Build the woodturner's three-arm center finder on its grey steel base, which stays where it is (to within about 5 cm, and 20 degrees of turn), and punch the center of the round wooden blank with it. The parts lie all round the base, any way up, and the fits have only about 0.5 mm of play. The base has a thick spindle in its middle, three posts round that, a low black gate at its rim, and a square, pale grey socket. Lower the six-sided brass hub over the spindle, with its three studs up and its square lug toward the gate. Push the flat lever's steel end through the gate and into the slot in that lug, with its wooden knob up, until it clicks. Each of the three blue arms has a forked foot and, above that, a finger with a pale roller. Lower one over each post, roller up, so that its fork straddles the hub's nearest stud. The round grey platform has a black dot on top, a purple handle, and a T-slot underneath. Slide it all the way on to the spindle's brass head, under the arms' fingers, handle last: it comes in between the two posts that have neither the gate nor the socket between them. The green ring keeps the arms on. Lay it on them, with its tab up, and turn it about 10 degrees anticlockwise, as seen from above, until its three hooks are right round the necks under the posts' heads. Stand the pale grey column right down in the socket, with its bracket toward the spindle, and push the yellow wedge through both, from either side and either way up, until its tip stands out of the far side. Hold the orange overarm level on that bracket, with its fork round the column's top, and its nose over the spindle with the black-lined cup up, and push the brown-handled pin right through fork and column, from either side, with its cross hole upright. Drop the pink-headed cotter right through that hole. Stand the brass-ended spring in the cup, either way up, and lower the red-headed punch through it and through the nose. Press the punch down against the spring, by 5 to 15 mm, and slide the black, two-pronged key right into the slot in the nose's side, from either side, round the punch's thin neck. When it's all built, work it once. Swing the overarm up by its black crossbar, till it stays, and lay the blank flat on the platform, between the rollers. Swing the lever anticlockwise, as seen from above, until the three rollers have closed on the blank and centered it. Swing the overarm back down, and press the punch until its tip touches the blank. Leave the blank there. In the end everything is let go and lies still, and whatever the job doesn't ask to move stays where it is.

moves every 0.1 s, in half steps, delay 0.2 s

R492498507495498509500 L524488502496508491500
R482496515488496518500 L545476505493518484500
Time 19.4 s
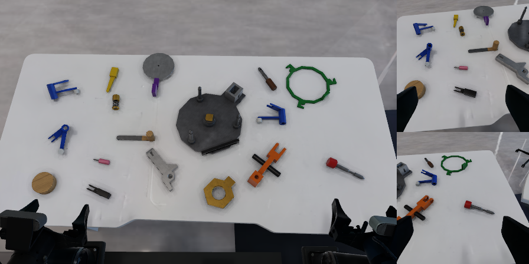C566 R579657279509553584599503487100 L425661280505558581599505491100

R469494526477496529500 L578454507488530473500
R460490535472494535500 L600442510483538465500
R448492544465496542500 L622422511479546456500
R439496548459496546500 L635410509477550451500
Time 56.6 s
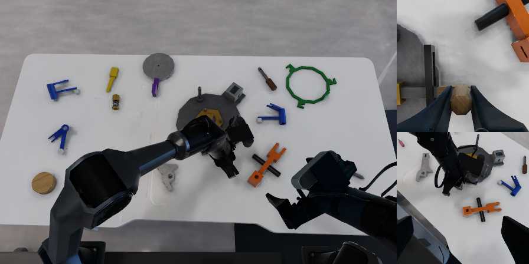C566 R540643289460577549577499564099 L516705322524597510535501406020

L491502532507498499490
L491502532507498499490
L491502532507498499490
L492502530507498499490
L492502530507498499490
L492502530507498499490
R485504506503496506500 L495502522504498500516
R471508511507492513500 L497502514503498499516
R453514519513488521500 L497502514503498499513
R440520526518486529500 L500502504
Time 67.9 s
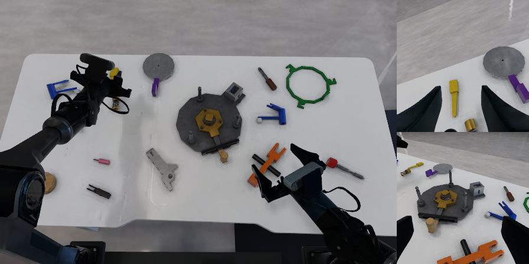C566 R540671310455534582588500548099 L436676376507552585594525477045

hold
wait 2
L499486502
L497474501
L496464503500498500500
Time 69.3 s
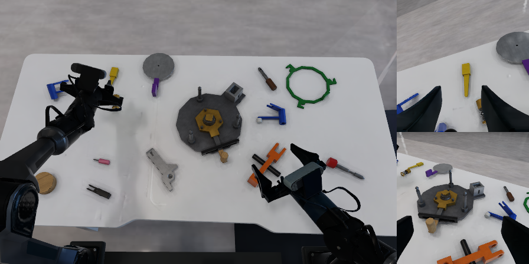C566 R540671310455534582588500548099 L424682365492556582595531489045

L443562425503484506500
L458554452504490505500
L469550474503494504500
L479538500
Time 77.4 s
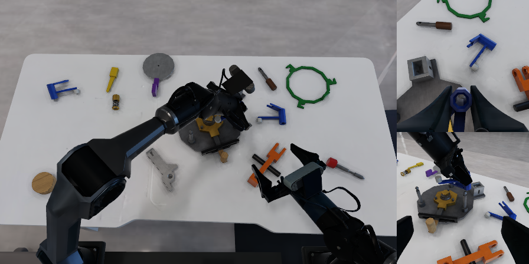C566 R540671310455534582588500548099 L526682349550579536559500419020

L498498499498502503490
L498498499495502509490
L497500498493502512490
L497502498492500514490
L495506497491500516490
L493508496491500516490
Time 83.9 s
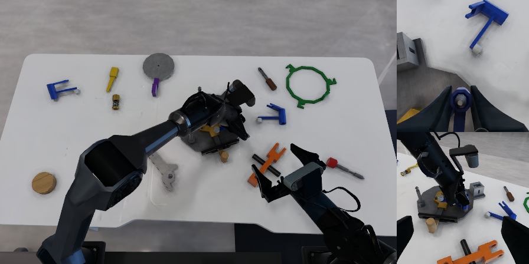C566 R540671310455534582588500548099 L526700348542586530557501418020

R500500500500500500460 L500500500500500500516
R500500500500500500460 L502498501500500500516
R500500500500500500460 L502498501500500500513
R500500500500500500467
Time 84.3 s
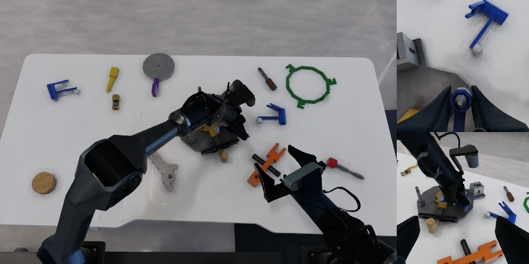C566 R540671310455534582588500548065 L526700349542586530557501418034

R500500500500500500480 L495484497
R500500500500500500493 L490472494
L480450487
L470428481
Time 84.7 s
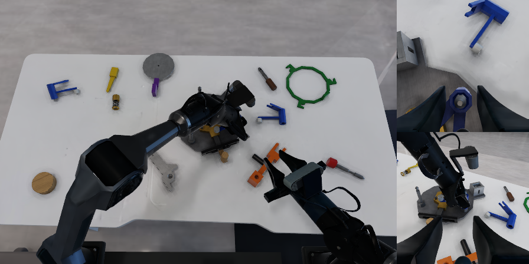C566 R540671310455534582588500548032 L525700348541586529557501418035

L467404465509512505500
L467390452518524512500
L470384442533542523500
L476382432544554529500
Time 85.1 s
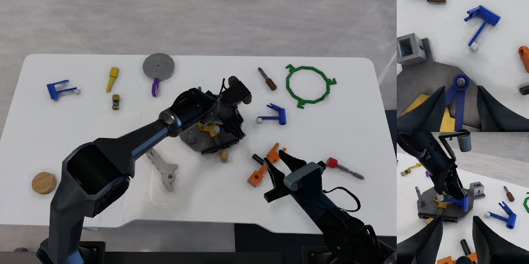C566 R540671310455534582588500548032 L520687345542585531553504416035

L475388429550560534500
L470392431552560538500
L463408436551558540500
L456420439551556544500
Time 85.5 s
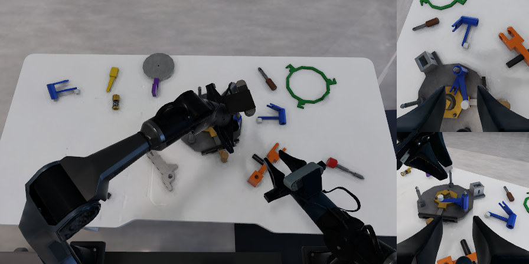C566 R540671310455534582588500548032 L517668334540583540521534408035

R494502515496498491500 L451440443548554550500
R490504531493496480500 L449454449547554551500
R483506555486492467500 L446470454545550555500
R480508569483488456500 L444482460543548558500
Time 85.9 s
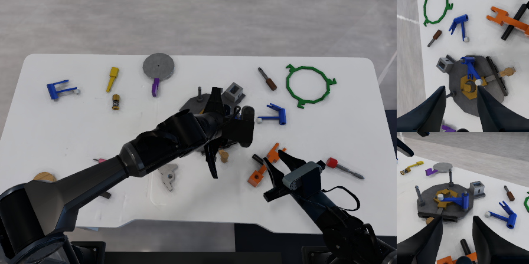C566 R539672312455537581587498549032 L511657325535580549480558421035

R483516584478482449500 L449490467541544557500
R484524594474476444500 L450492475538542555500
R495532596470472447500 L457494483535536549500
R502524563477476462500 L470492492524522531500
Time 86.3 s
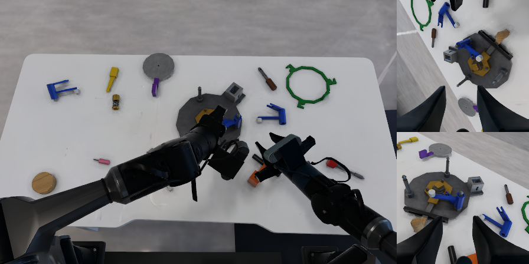C566 R535674326462557572580482557032 L504655318526577558442561446035

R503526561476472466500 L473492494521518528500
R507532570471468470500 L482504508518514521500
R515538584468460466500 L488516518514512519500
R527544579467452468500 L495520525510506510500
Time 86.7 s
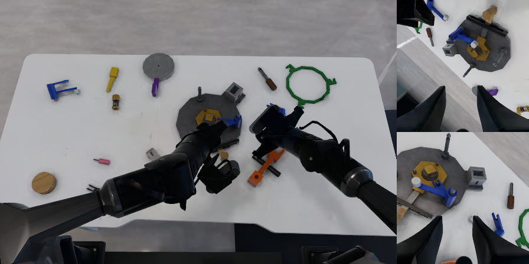C566 R535679339466575558566475571032 L500656317522574564425555462035

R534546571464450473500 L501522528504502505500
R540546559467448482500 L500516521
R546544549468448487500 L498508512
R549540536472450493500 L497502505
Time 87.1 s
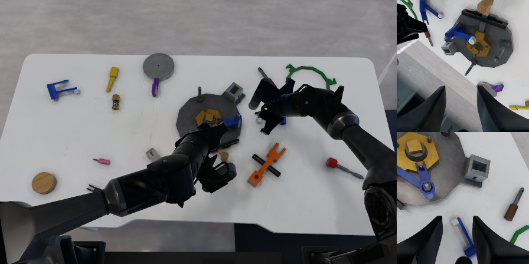C566 R540688353468589534540481589032 L501659321521573565422553466035

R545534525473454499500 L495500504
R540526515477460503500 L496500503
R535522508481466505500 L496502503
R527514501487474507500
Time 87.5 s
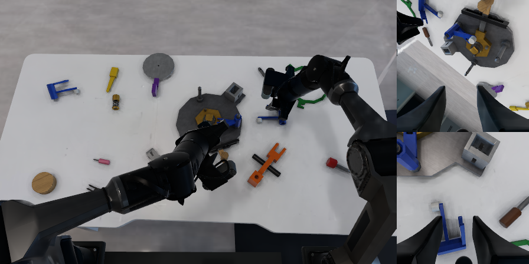C566 R549696360466593513516493598032 L501660321521573565422553466035

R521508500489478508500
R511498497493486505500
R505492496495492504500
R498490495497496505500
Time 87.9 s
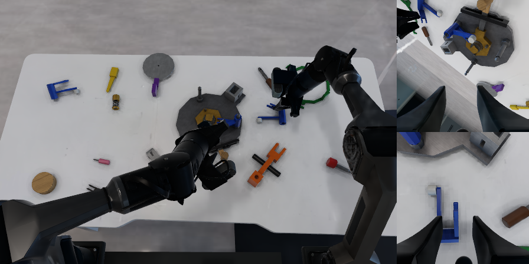C566 R553699362463593503504499600032 L500660321521572566422553467035

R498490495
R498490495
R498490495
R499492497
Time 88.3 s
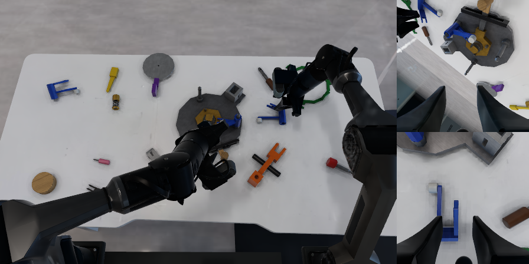C566 R553699361463593502503499600032 L500660321521572566422553466035

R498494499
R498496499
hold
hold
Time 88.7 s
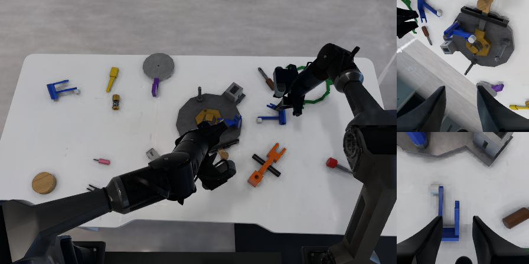C566 R553698361461592501503500600032 L500660321520572566422553466035

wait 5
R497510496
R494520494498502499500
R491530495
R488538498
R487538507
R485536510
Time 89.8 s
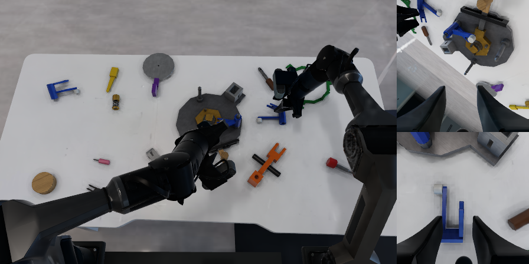C566 R553701359461592498502503600032 L500660321520572566422553466035

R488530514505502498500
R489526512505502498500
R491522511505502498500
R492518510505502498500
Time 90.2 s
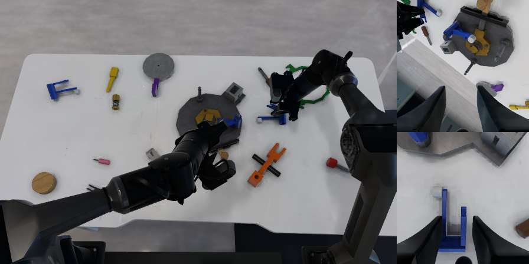C566 R551704359461592499503503600032 L500660321520572566422553466035

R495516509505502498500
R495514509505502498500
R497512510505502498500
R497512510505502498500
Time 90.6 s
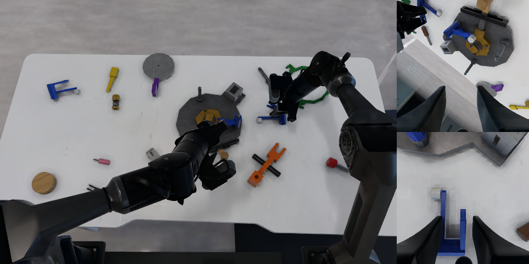C566 R551705359461592499503502600032 L500660321520572566422553466035

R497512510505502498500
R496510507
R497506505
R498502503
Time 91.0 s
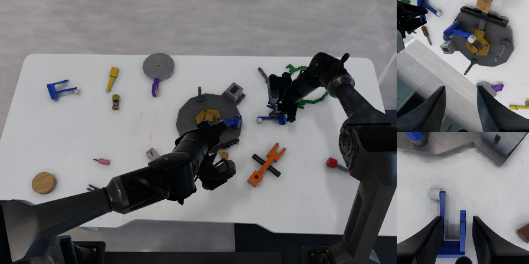C566 R550706360462592500503501600032 L500660321520572566422553466035

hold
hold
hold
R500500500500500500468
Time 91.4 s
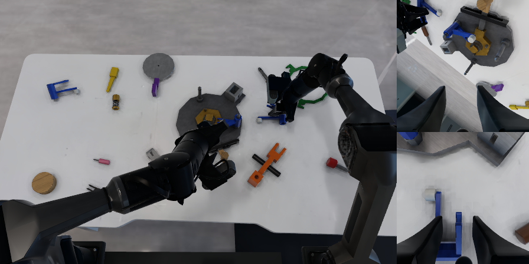C566 R550707361462592501504500600032 L500660321520572566422553466035

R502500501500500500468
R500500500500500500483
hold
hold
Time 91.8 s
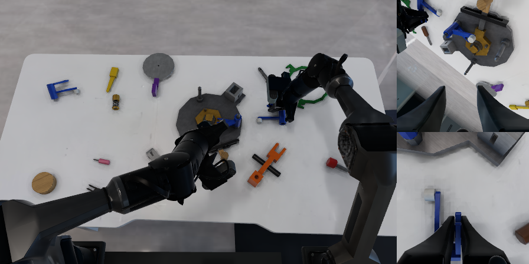C566 R550707361462592501504500600005 L500660321520572566422553466035

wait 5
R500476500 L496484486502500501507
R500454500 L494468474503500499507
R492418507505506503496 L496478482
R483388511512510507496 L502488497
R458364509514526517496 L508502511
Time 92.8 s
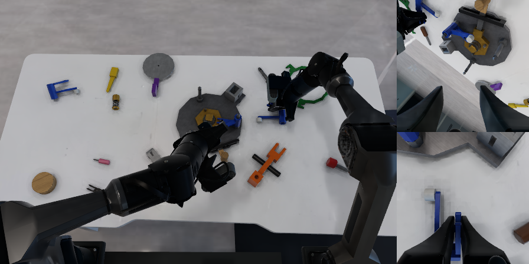C566 R550703361461592501504500600006 L499659319518573566421551466041

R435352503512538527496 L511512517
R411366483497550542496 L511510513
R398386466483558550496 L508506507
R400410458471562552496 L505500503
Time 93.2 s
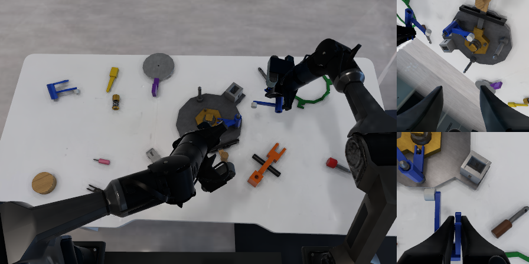C566 R541682361452586514522497598006 L500660321519572567422552466042

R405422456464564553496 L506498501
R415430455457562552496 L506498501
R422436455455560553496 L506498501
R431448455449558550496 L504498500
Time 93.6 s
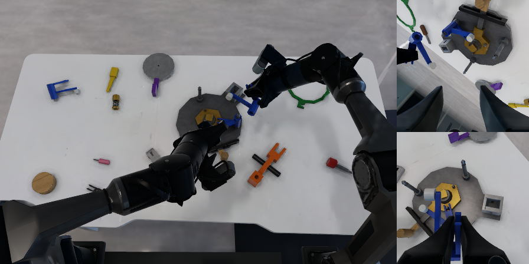C566 R524671354435574517551525582006 L500660321519572567422552466042

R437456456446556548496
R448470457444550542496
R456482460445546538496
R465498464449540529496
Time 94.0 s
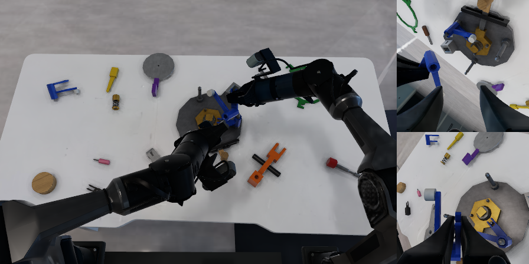C566 R513665346423561519561561550006 L500660321520572567422553467042

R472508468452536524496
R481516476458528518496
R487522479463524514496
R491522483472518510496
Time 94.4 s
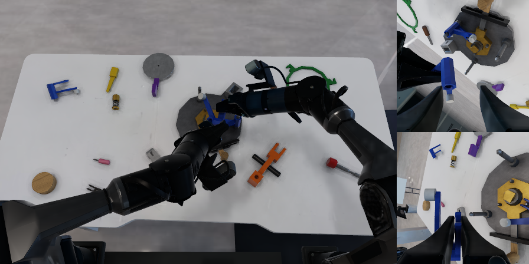C566 R508668340419556519559579517006 L500660321520572567422553467042

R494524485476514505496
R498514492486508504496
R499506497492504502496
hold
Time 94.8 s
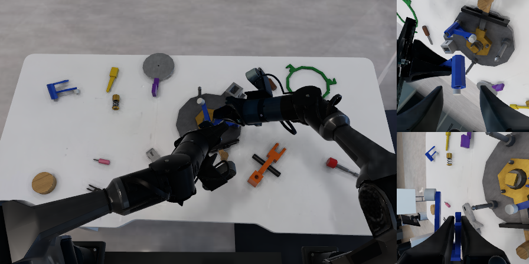C566 R507672337419556518557582501006 L500660321520572567422553467042

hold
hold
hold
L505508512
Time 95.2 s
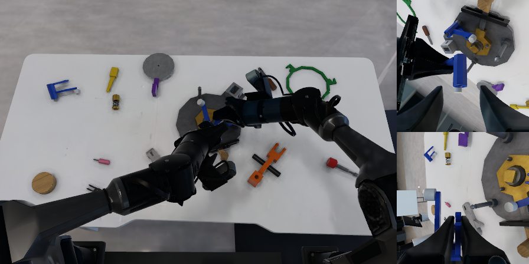C566 R507672337419556518556583499006 L500660321520572567422553467042

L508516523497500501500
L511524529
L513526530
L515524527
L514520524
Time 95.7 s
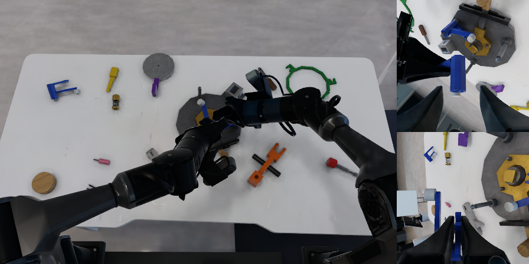C566 R507672337419556518556583499006 L501664325519573566422552466042

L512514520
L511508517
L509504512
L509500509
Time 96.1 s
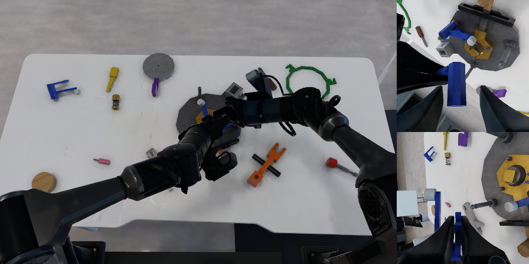C566 R507672337419556518556583499006 L502668328519573565421551466042

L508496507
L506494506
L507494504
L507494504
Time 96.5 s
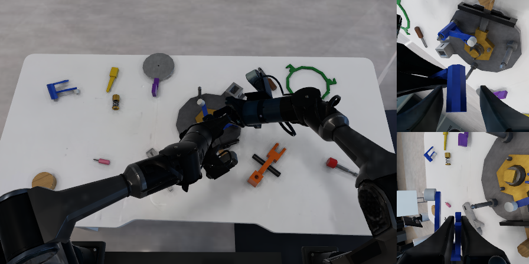C566 R507672337419556518556583499006 L502669329519573565421551466042

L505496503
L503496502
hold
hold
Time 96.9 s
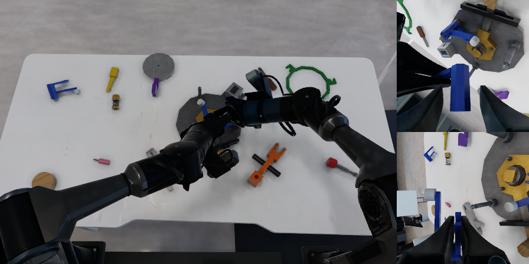C566 R507672337419556518556583499006 L503668330520573566422552466042

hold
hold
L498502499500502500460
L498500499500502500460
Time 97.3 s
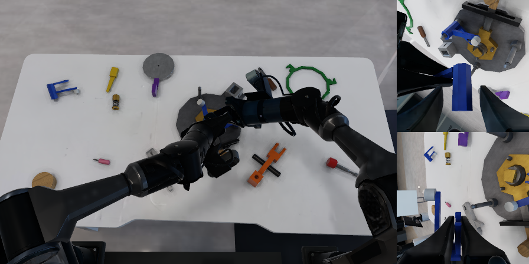C566 R507672337419555518556583499006 L503668330520573566422553466042

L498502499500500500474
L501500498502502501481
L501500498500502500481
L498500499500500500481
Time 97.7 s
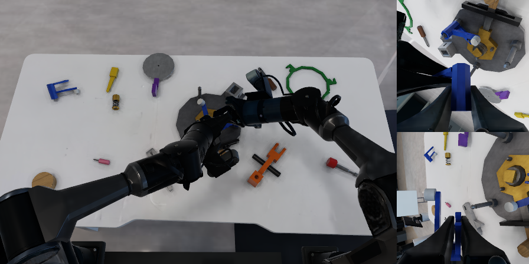C566 R507672337419555518556583499006 L503668330520573566422553466020

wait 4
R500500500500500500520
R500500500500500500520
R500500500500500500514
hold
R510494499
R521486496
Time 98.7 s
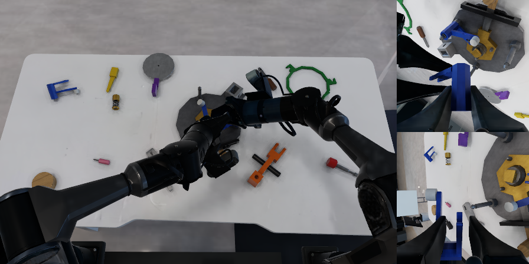C566 R507672337419555518556583498024 L503668330520573566422552466020

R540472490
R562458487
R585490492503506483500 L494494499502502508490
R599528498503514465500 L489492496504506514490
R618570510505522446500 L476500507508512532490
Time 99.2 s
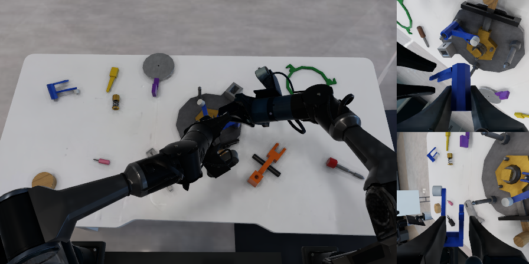C566 R515667337419556518556583498024 L503668330520573566421552467020

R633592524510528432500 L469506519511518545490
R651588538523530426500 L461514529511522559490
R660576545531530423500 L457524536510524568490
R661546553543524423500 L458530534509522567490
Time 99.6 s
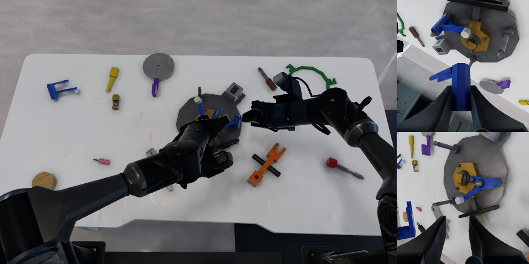C566 R533680338443577527579561493024 L499668331513572568410537478020

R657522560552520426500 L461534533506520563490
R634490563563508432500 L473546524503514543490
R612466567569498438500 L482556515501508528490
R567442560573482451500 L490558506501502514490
